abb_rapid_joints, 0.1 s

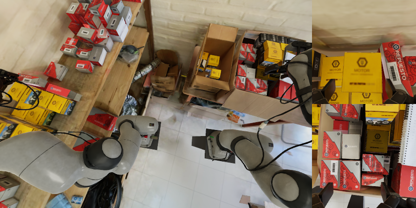R joints -1 -40 -12 -136 -7 105 -5, 370 -414 409, 17 -2 -99, -8 -100 0, 86. L joints 5 -41 49 -97 40 93 -20, 47 841 586, 8 42 -91, 98 -21 0, 89. Camera -48 129 1054, 25 11 -96, 15 -99 -7
T_ROB_R: MoveAbsJ [-0.9,-40.2,-12.4,-135.5,-7.1,104.8,-5.2], vmax, fine, tool0;
T_ROB_R: g_MoveTo 85.6;
T_ROB_L: MoveAbsJ [4.8,-40.6,48.7,-97.0,40.3,93.2,-20.1], vmax, fine, tool0;
T_ROB_L: g_MoveTo 88.8;

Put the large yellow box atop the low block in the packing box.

T_ROB_R: g_MoveTo 86.4;
T_ROB_L: MoveAbsJ [4.1,-40.5,50.3,-98.2,40.7,95.0,-20.3], vmax, fine, tool0;
T_ROB_L: g_MoveTo 89.6;
